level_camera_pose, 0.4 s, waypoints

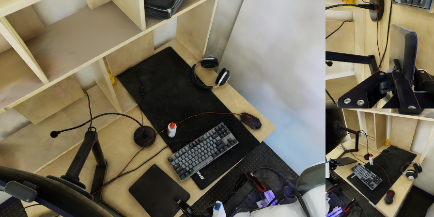R 70 1000 81, -62 41 67, 31 91 -28, 15. Camera 1101, 1 89 46, 100 -1 0
R517750270438541567531591472015

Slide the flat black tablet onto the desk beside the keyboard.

R518749270438541567530591473046
